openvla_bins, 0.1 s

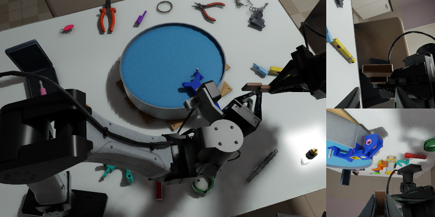R 245 -46 643, -70 36 62, 13 91 -38, 9. L 187 -20 624, 60 -66 46, 25 -39 -88, 35. Camera 737, -7 -47 -88

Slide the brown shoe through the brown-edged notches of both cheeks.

128 128 128 128 128 128 0 128 128 128 128 128 128 88
